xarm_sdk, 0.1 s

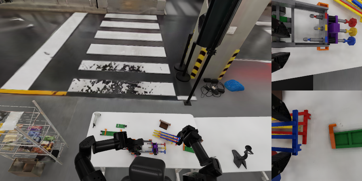R 478 -385 105, 8 23 -97, -93 36 1, 69. L 380 -9 86, -2 -51 -86, -100 4 0, 34. Camera -95 78 1398, 69 -4 -72, -2 -100 3
right.set_servo_cartesian([478.4, -385.0, 105.3, 179.3, 14.3, -111.5])
right.set_gripper_position(579)
left.set_servo_cartesian([379.6, -9.1, 86.0, -179.8, -30.4, -92.4])
left.set_gripper_position(280)

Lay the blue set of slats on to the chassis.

right.set_servo_cartesian([474.3, -352.5, 124.5, 179.3, 14.4, -109.4])
right.set_gripper_position(234)
left.set_servo_cartesian([379.6, -9.2, 86.2, -179.7, -30.4, -92.4])
left.set_gripper_position(284)
